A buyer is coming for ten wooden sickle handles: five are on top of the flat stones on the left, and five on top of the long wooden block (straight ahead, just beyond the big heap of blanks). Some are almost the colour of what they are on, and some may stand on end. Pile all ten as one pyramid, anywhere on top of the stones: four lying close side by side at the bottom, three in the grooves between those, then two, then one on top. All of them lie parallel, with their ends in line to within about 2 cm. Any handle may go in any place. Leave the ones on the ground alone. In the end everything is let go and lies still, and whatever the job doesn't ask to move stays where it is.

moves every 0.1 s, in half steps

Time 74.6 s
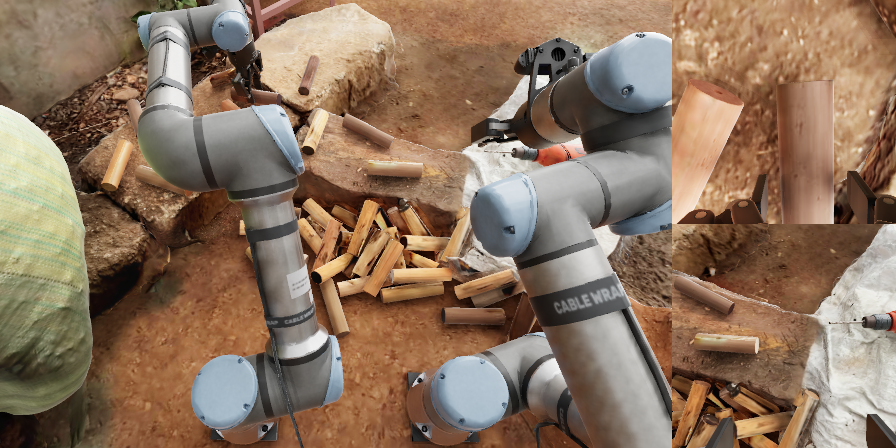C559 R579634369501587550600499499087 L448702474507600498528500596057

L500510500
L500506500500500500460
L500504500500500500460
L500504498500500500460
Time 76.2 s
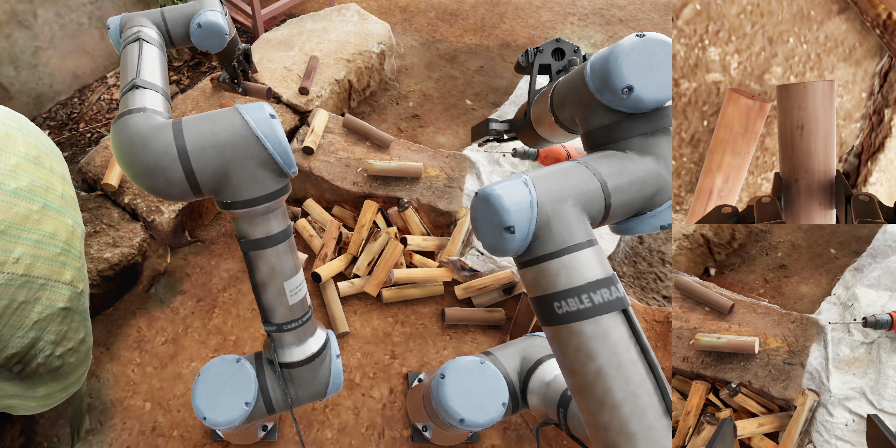C559 R579634369501587550600499499087 L444690467518598510541484590036

L437468389562560462490
L437478383562560464490
L444494396549546472490
L452504411536532479490
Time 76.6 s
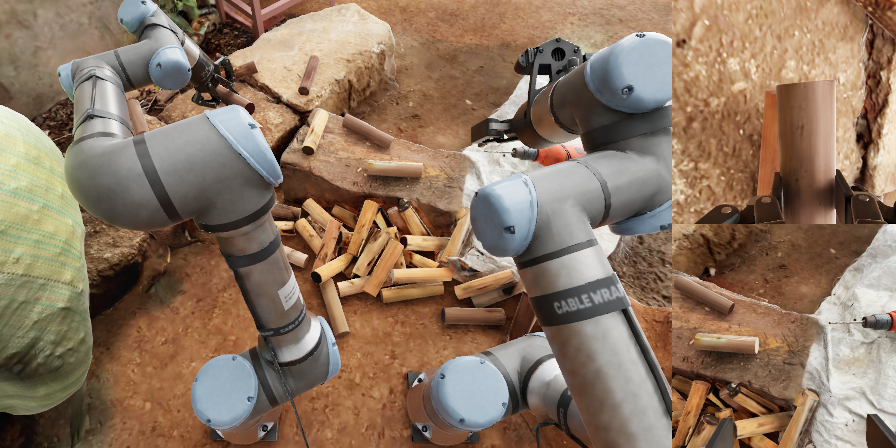C559 R579634369501587550600499499087 L436688454537590525556457571036

L468506438523520489490
L479504460513510494490
L487500479508504497490
L493498489
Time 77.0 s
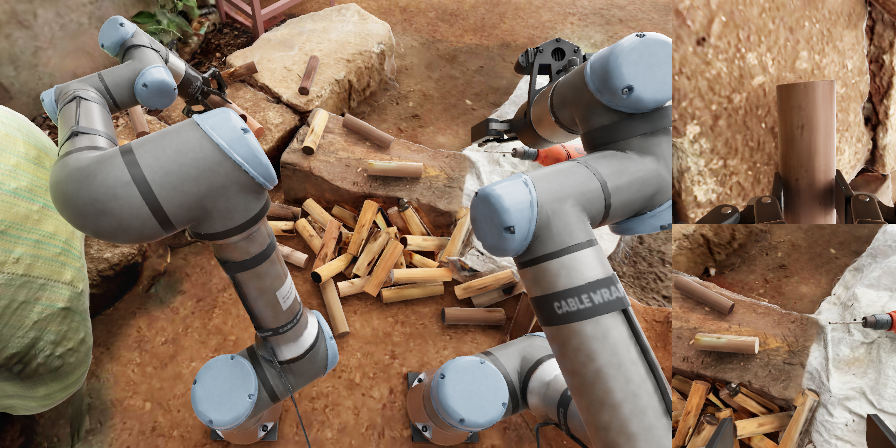C559 R579634369501587550600499499087 L433689448542586529558450564036

L495496495
L498496498
L498496498
L498496500
L498496500
L498494500
L498494500
L500494500
L498494498
L500494498
L498496498
L498496500
L498496500
L498496500
L498496500
L498496500
L498496500
L500496500
L500496500
L500496500
